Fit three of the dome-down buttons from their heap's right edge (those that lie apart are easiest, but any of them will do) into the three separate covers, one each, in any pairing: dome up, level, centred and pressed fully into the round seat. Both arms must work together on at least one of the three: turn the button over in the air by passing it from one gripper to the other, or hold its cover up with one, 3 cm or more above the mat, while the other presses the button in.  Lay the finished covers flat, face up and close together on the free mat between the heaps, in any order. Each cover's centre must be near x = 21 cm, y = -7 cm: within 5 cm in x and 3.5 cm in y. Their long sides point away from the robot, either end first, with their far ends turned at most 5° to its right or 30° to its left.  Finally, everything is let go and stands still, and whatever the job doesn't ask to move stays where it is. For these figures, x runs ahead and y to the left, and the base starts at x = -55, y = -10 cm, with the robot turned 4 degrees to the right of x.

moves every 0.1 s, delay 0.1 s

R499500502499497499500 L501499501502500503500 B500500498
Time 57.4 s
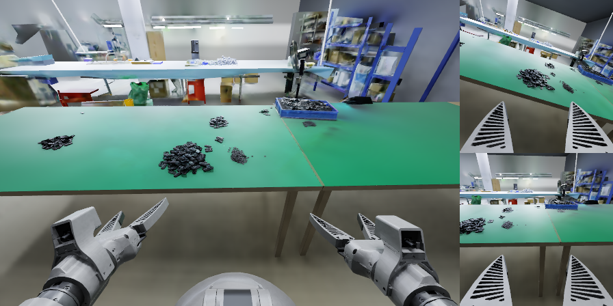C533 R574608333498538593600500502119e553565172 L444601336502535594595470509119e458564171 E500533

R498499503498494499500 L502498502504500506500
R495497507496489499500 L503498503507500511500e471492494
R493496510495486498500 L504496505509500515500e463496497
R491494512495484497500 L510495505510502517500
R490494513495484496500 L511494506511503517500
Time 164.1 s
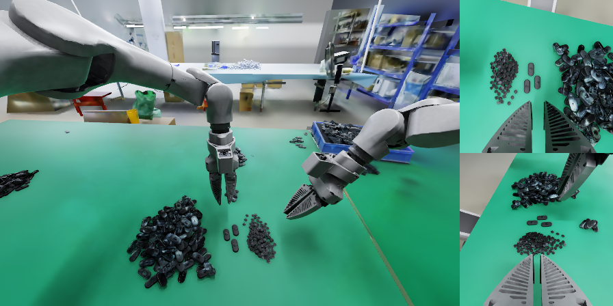C533 R542618344446584495491500600012e628516277 L493621359502599483401499483023e445497321 E500533

hold
hold
hold
hold
hold
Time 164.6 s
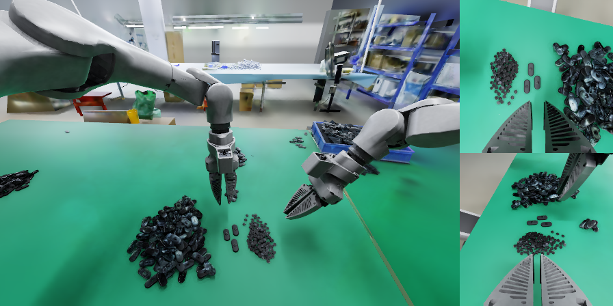C533 R542618344446584495491500600012e628516277 L493621359502599483401499483023e445497321 E500533

done
